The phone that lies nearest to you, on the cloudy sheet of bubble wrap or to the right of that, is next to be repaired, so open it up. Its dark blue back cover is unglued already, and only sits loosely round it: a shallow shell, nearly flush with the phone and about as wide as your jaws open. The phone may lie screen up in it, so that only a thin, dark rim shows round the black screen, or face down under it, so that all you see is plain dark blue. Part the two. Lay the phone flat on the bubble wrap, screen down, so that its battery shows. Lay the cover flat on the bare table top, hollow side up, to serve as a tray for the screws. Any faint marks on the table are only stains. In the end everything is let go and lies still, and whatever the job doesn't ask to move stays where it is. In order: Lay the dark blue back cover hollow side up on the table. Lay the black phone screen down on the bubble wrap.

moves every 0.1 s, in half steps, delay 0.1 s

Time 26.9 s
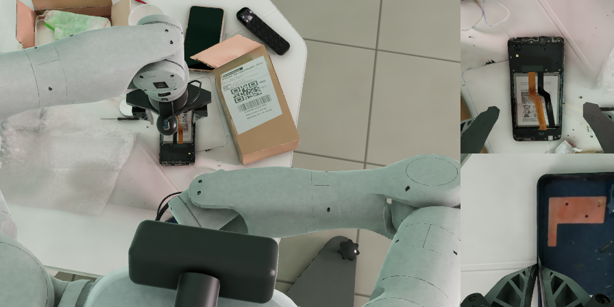C571 R490775300500600500442500581018e567690297 L472759354500600500400500496082e408664320

hold
hold
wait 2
R502478500 L500522502
R504458501 L501544506
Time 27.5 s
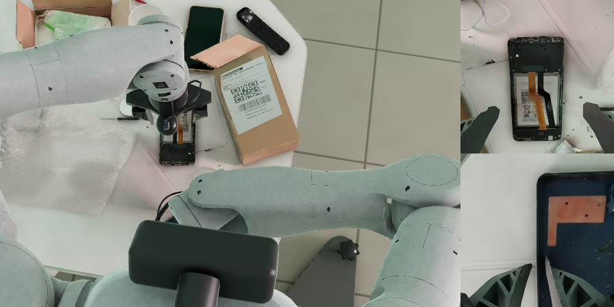C571 R491774300500600499442501581019e568689298 L472760355501600501400501496082e408665320

R511440504 L500554502
R517438507 L502546500498502500500
R513450506 L504532499
R513460506 L504520497
